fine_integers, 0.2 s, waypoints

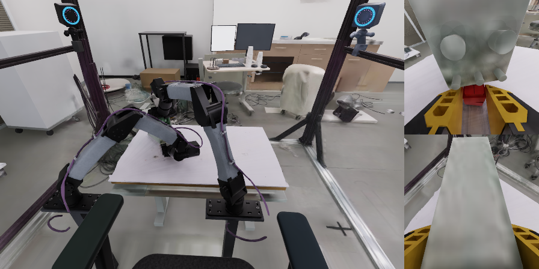R 397 42 160, 47 35 -81, 60 -80 1, 82. L 345 10 33, 81 49 -32, 51 -86 -1, 32. Camera -435 -211 612, 84 4 -54, 5 -100 0
39725,4220,15997,-26741,-9045,-8678,8178,34458,1032,3283,-22379,-6074,-16003,3249

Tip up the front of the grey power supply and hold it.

39883,4359,15479,-26818,-8871,-8727,4046,34458,1032,3283,-22432,-5994,-16097,7198
